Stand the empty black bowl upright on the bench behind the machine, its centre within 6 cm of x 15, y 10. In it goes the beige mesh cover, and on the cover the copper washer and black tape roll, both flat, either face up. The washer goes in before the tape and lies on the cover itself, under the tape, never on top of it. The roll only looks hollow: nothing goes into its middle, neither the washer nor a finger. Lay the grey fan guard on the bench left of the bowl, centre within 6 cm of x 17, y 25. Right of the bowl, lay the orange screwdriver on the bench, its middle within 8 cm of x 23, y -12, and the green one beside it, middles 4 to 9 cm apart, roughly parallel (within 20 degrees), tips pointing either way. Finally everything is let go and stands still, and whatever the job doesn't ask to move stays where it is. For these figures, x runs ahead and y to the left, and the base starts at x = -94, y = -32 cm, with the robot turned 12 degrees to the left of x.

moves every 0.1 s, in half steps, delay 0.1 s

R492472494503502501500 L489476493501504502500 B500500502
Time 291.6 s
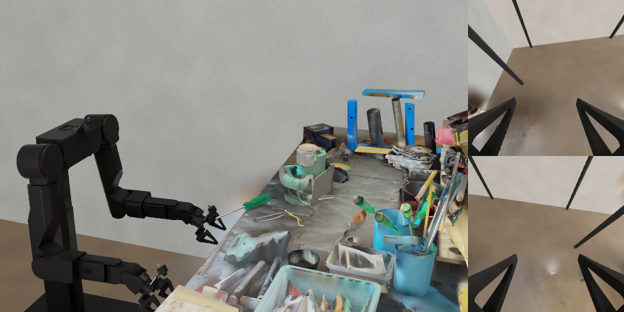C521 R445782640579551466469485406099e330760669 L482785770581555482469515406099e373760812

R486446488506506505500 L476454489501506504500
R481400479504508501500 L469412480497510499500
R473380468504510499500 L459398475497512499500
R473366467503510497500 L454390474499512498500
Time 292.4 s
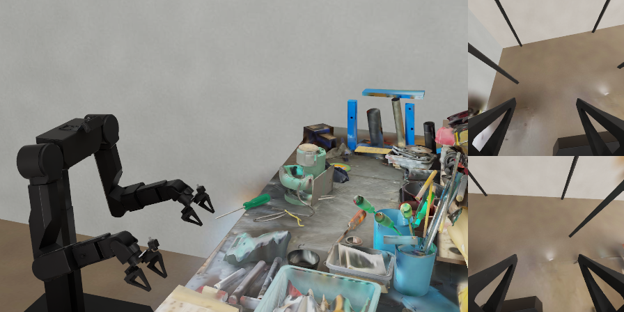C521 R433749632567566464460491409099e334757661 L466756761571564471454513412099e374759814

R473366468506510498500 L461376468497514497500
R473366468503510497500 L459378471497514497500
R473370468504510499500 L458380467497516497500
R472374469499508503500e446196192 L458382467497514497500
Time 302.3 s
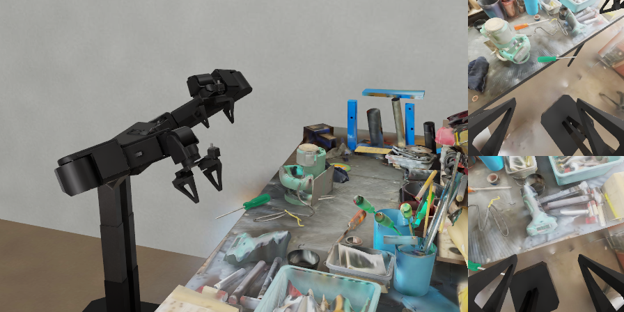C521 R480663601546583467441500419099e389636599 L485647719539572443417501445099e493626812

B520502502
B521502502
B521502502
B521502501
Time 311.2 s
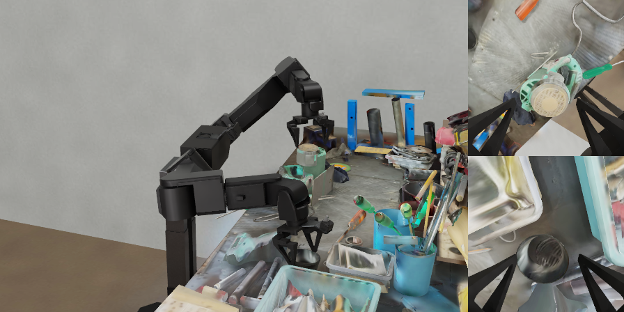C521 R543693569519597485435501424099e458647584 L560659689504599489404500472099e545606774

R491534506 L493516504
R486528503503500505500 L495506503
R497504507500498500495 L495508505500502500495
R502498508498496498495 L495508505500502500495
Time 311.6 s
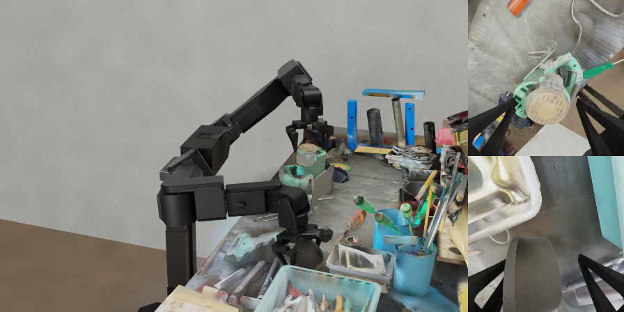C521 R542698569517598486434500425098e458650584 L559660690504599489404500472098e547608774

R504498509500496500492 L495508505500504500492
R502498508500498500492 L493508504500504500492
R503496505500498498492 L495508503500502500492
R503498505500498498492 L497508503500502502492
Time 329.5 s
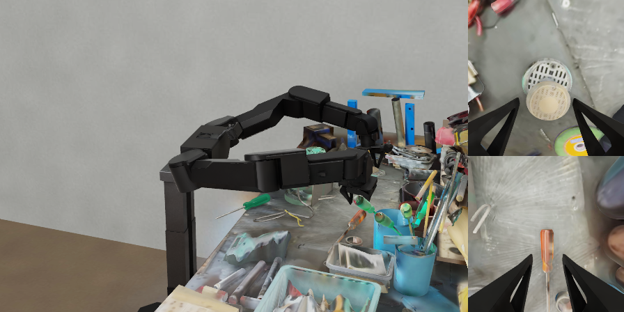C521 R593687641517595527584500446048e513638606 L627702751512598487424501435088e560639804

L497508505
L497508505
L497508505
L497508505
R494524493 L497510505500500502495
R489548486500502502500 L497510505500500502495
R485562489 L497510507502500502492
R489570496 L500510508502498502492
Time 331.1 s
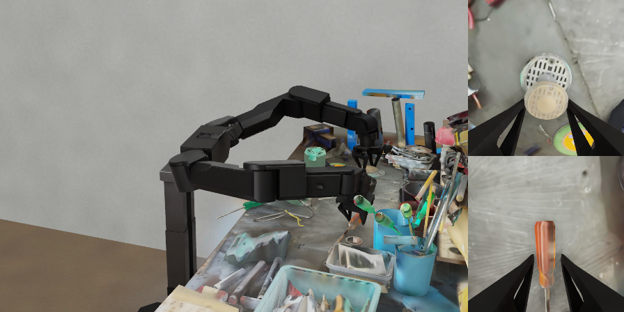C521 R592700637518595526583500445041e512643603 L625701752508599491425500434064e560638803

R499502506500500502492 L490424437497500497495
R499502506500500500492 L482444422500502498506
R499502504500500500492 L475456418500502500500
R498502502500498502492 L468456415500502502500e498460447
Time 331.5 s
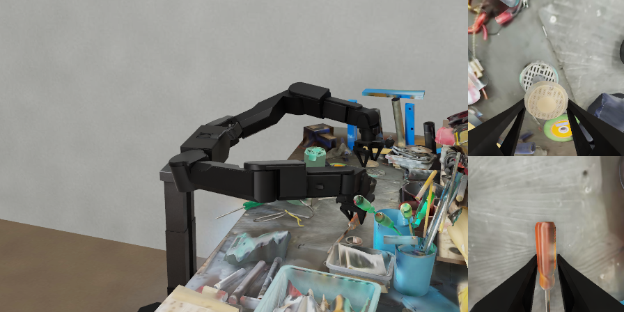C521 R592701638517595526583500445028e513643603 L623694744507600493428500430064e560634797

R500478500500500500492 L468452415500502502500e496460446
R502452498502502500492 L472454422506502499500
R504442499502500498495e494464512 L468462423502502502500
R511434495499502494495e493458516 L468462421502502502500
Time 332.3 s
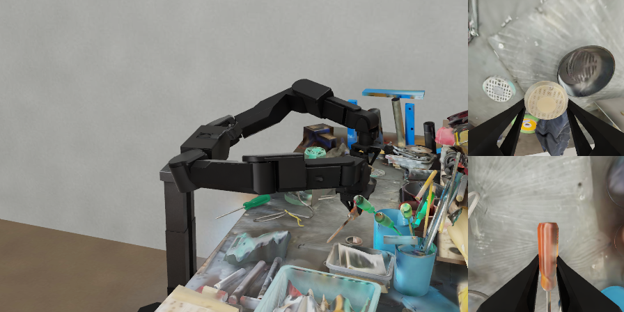C521 R591693638516595526584501445025e512638605 L613689719501600500431501428064e562628779

R503488497 L483474455
R504488499e500484508 L482476447498502498500
R504490499e500486508 L483476451
R502494500 L490474465
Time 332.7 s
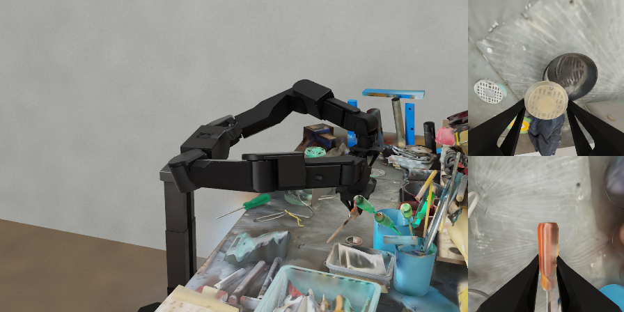C521 R591692638517595525583500445025e511637605 L611690714501600502432502427064e562627774

L492474473
L492476473496500499500
L490478467
L490478463
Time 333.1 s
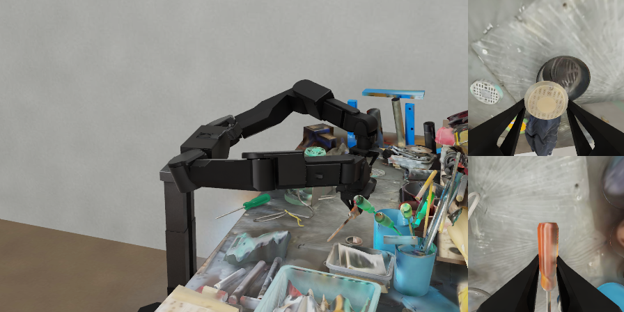C521 R591692638517595526583500445025e511636605 L610690712500600502432502427064e562627772

L490478465496502501500
L490478467
L494478473
L493480479
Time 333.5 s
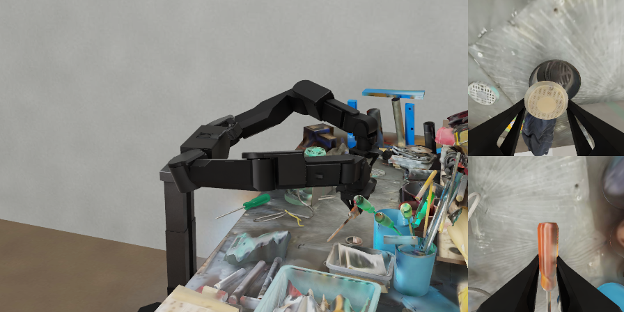C521 R591692638517595526583500445025e511636605 L609689709500600503432502427064e562627770

L496480482
L496480482
L496480482
L496480482
L497484486
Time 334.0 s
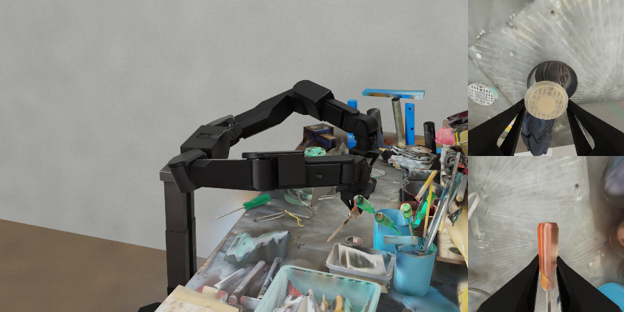C521 R591692638517595526583500445025e511636605 L609689708500600501432501427064e562627769

L498490492
L499490496
L500492498
L500492498
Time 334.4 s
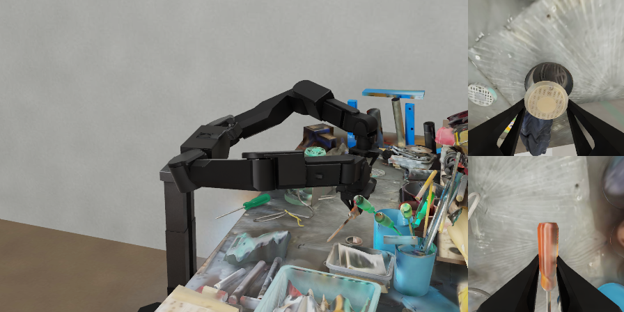C521 R591692638517595526583500445025e511636605 L609688707500600501432500427064e561626769

L500496500
hold
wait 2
R509500522500504500500 L503508495492500492500
R520500545502508500500 L506516490483500481500
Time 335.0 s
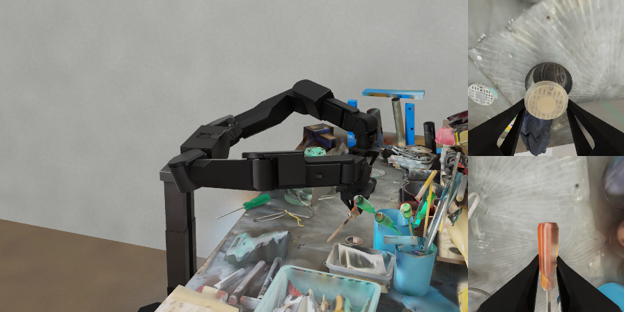C521 R592692638518595526582500442025e512636607 L610687706503600497433500426064e561626770

R522504567500506500500 L497526497488502484500
R519508572500508502500 L496534509494502491500
R515510575500508502500 L498536509
R517512572498508500500 L494540510e517530519
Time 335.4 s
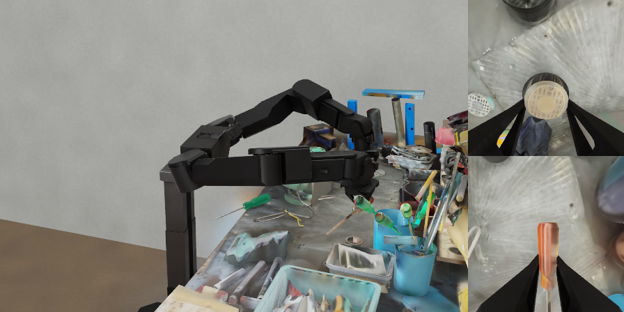C521 R598692650521595525576501434025e517635612 L610690704512599490432501427064e562627772

R516518570498506500500 L498532509e514528515
R514522571500506502500e533512527 L494524508
R508536552e528522516 L498510509
R503546538500500502500 L498508509
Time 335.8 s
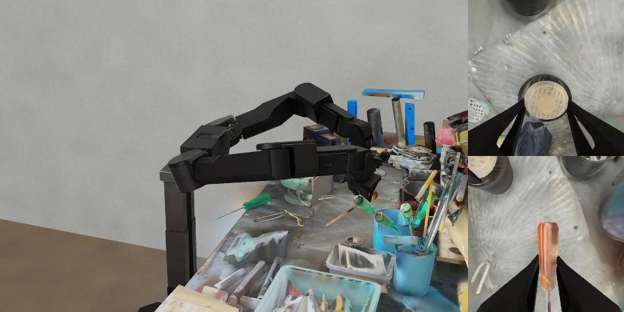C521 R603694662523594524571500430025e522634617 L610693703512599490432501427064e563630774

R497544515 L498508511500500500514
R494534508 L498508511500500500507
R494522501 L498508509
R494516501 L499508504
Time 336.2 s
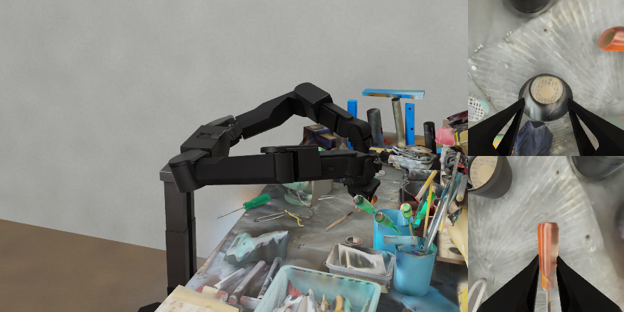C521 R604699664523594524570501429025e525637618 L610693705512599490432501427070e563630774

R494512501498498500523 L497482505
R494512501498498500523 L494458510
R494512501497498503516 L482450527500500500495
R494510499 L470448540498500498495
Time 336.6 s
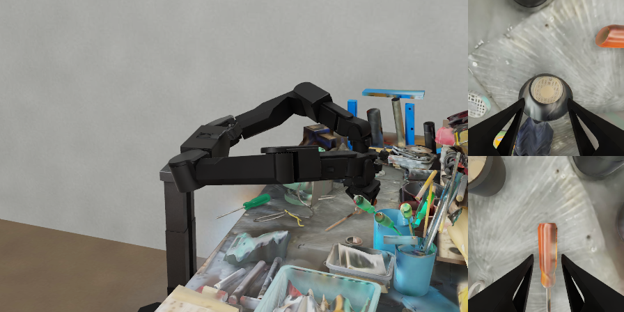C521 R604699664523594524570500429047e525637618 L609690707511599491432501427068e562628778

R494480501 L459462553500502500492
R494448501 L455476554500502502492
R479430499 L452480550503504503492
R500500500500500500500 L500500500500500500492
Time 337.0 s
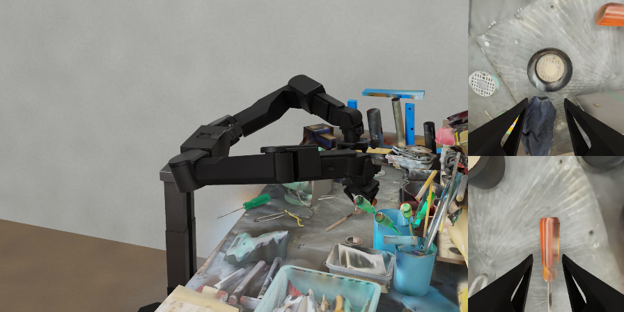C521 R602695664521595521571501429047e524636618 L601684718510599492431501427056e558624787

R500500500500500500500 L500500500500500500492
R498512490499504504500 L498502498502500502492
R501490494 L493496504500502500494
R503484495 L498496502
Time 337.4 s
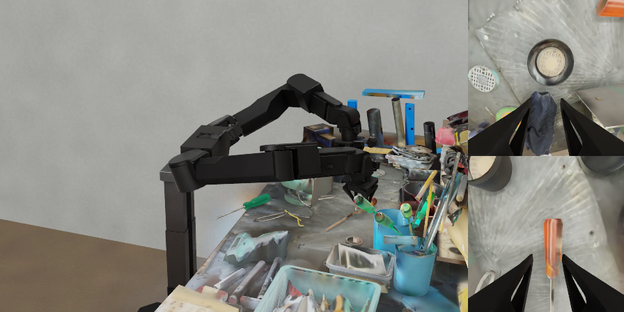C521 R601697664520596522571501430047e524635618 L601685717510599492431501427046e558624789

R503486495 L499496504
R503488497 L500496502
R503488497 L500496502
R502490498 L500494502
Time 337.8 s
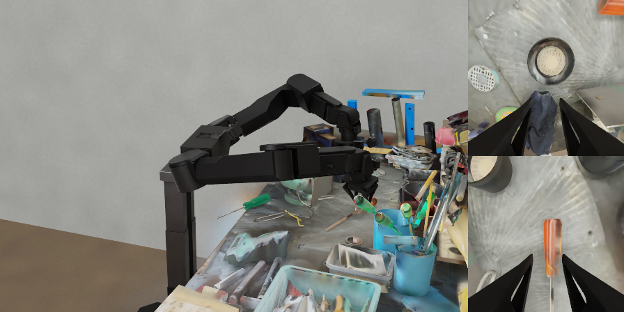C521 R601696664520596521571501430047e524635618 L601685718510599491431500427044e557624789

R502494498 L500496502
hold
hold
hold
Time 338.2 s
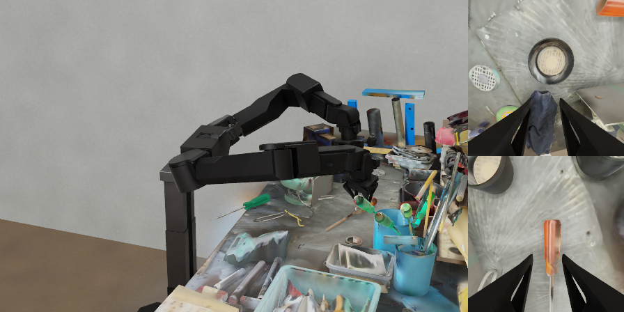C521 R601695664521595521571501430047e523634618 L601684718510599491431500427044e556623791

R486472501 L484496518502500502500
R470446503502500502500 L469492536
R457430502504500501500 L462488548
R453438502 L460490548503500503500
R462462503 L467496534
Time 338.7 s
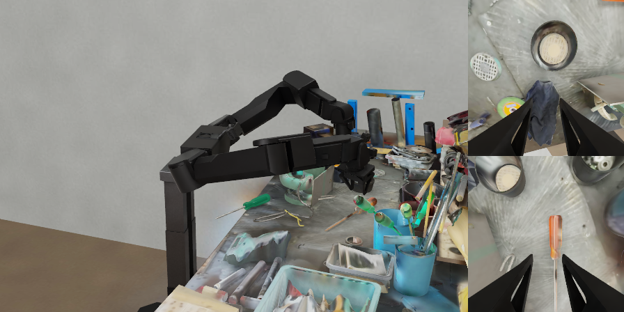C521 R595683664520595523569502428047e518629616 L595682726509599492432500427044e553622798

R456464504503498503500 L467496534
R447460502503500505500 L459496544503502503500
R465470498 L471496533
R461472501502498500500 L472498531502502502500
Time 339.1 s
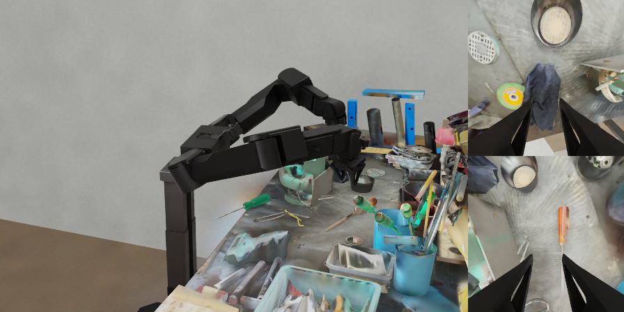C521 R588676664519595524569505428047e512626613 L589681733508599493431500427044e549621805

R447472502505500503500 L462500539505502503500
R430468498505500503500 L451498554
R429464496504500501500 L454500558503500503500
R424478501503498503500 L450508552505504505500
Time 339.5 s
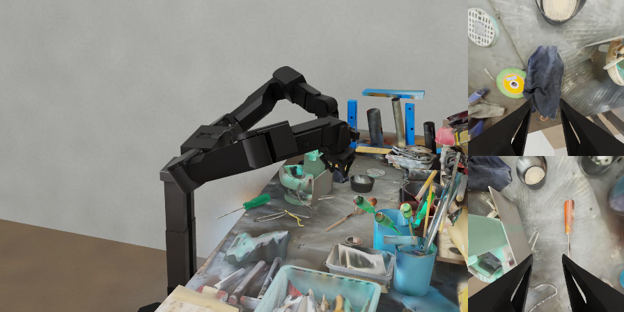C521 R577669663518595527568508427047e502623608 L581680743506600494431500428044e543622814

R424486501503498505500 L452510550505504505500
R420492502503498505500 L452512552
R422498499503500503500 L455514553502502502500
R418506502503498503500 L454518551505502503500e461510546
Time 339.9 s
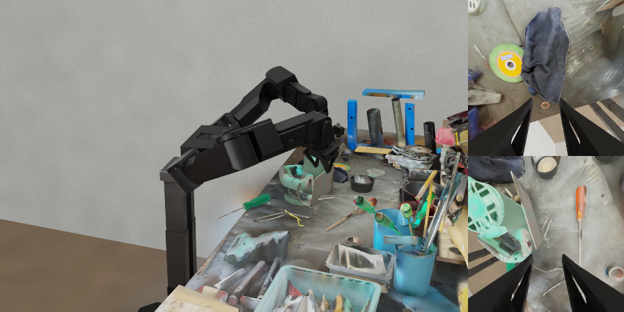C521 R563666662516594530566512426047e491623602 L571682753502600496430499429044e536624824

R417512505503498503500e449524464 L456520551e463512543
R419518506505498505500e453528466 L456522549504502501500
R418522510505496505500 L456526551
R422530509503498505500 L463526543504502501500
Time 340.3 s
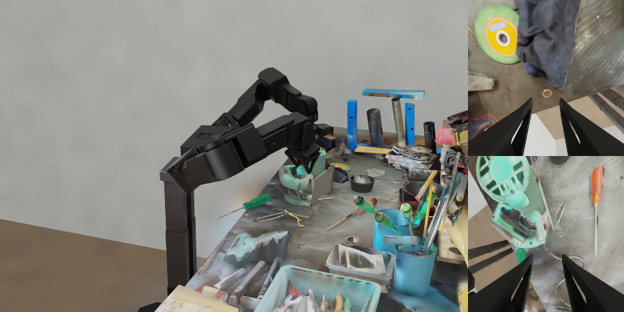C521 R548668662514593533565517426047e481627596 L563687763501600498430499429044e529627833

R421530514503498503500 L467524536
R423534513 L482514519
R423536515501498504500 L494504508
R424538517503498505500e472534478
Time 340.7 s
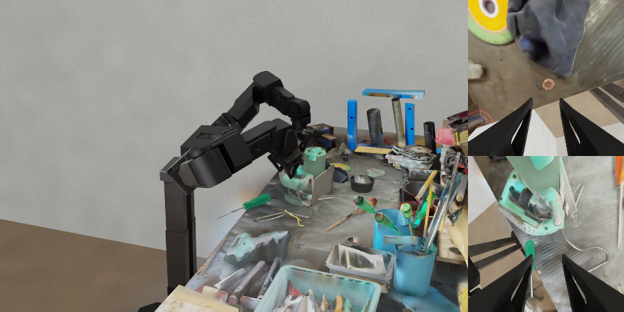C521 R537672664513593535564519425047e474630593 L559690767500600499429499429044e525631838

R428538518e477536479
R452530515
R460530513501496504500
R462526513
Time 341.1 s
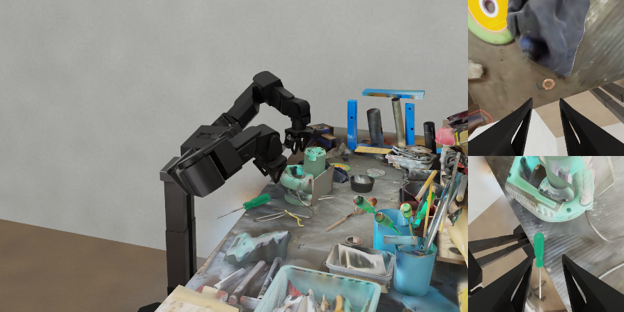C521 R526677667513592536564520426047e469634590 L559690768500600499429500429044e525631839

R458528512
R465522510499498504500
R474520510
R477520509
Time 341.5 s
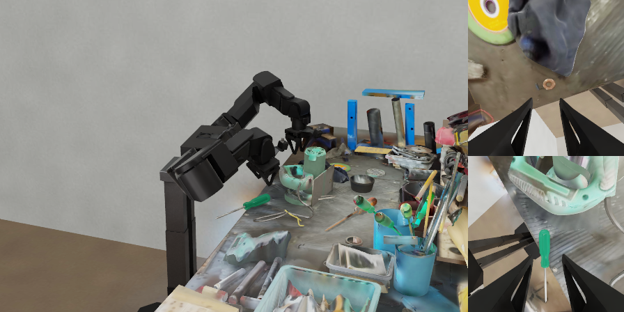C521 R521680669512592537563521425047e468637588 L559690768501600499429500429044e525631838

R479518507
R481516506
R481516506
R481516506503498503500
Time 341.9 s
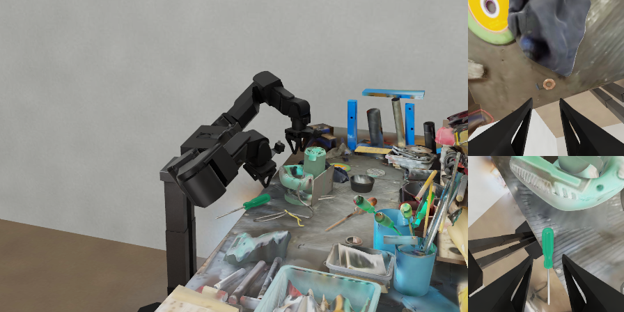C521 R518682671512592537563522426047e470641587 L559690768501600499429500429044e525631838

R483516506
R488512503
R492508502
R494506501
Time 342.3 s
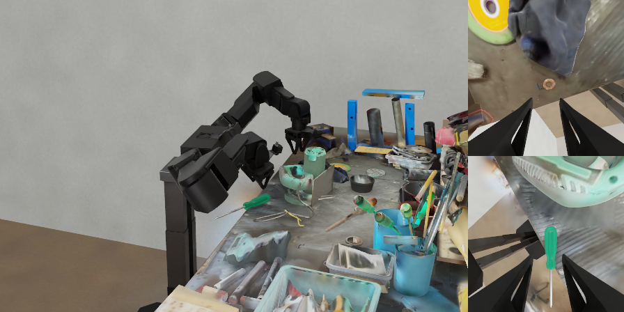C521 R517683671512592538563523426047e471643586 L559690768501600499429500429044e525631838

R494506501
R494508501
R494506499
R496504499
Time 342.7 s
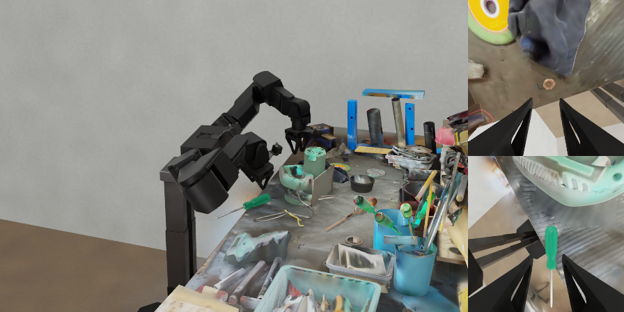C521 R516684671511592538563523426047e471644586 L559690768501600499429500429044e525631838

R498502500
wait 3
R498520502 L497526497500500502500
R495540503 L496552493
R492556502 L488568494501502506500
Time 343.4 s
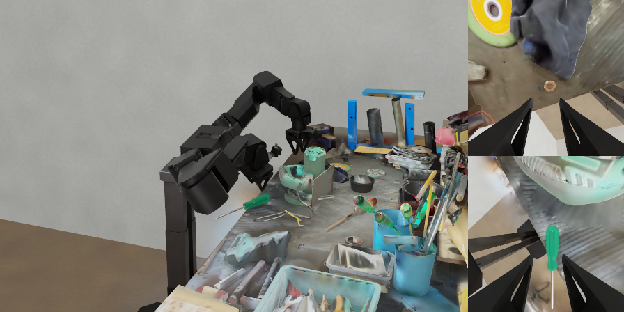C521 R516686672510592539563524426047e471645586 L560692767503600498430501429044e526632838

R492558500497498503500 L483568496502504508500
R494550499 L487548497501502506500
R498540498e515524495 L490534500e518524500
R500528498e511522495 L494518499e513520501
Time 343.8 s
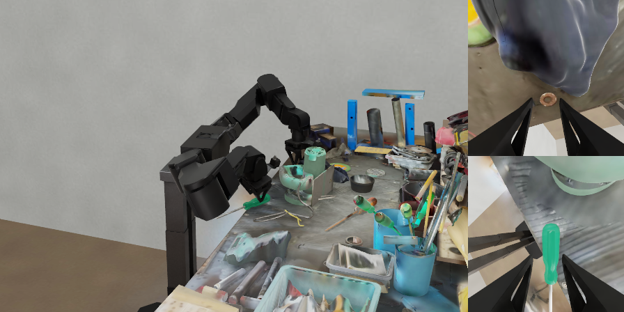C521 R515697672509592537564524426047e474648585 L559702767501600500430501429044e530634837

R498520500 L491510496
R504508499 L491510498498502502495
R504502499 L490512500500502502495
R504502499500500498495 L492510500500500502492
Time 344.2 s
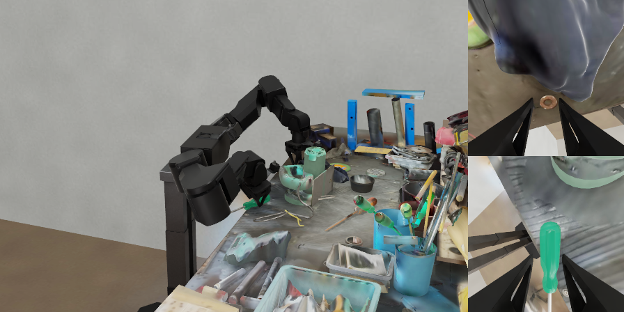C521 R514699672508592538564524427047e475650585 L559702766501600500429501430039e531635837

R504502499500500498495 L492510502501500504492
R503502497500500498492 L492510502499500504492
R503502497500500498492 L492510502499500504492
R502502498500502500492 L494508501501498504492
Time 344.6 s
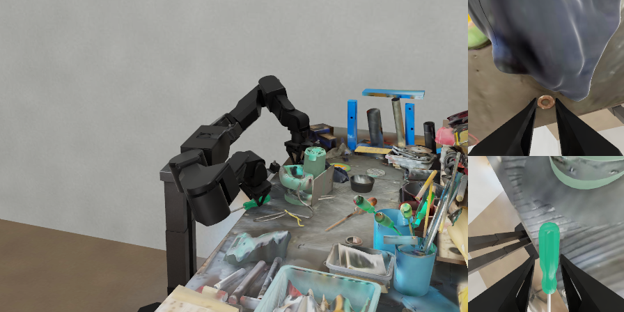C521 R514700672509592538564524427037e475650585 L559702766501600500428501430028e531635837

R502500500500500500492 L494508501501498504492
R500500500500500500492 L494480501499500504495
R502500500500500500492 L494452501499500504495
R502476500500500500492 L502436500498498498506
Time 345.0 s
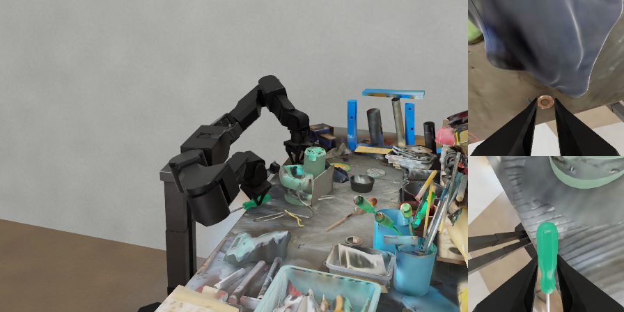C521 R514700672509592538564524427029e475650585 L556700767497600502428499431028e530634837

R502450500500500500495 L509436496497496495500
R502434502502500498495 L505464497
R516434500503504493506 L505484497
R513446501e500494502 L503496497
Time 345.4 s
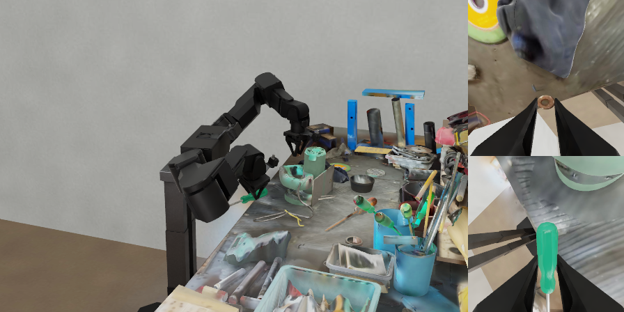C521 R513692672507592538563525427029e473648585 L557692767500600501429500430028e527632838

R511454502e504496501 L503496497
R510460506 L503496497
R507476505 L503496497
R507476505 L501496496e495488497
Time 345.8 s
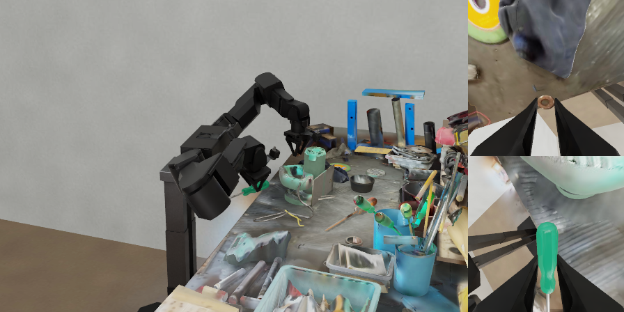C521 R514687671508592538563524426029e472648585 L558692767500600500429500429028e527632838

R503474503 Le495488495
R503474505
R504478507 L500504502
R505476505 L500504502
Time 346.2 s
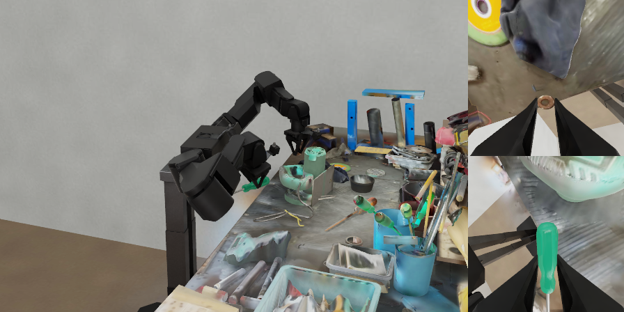C521 R514683671510592537563523426029e474649585 L558691766500600500429500430028e527631837

R505476505
R503482505
R503490505
R501494504
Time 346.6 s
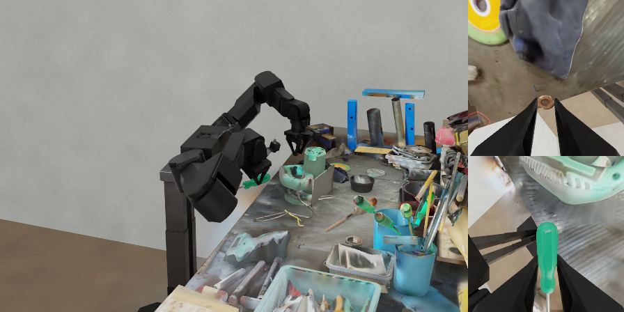C521 R514681671510592537563523426029e476651585 L558691766500600500429500430028e527631837

R501494504
R503492503
R501492504
R501494504
R502496502
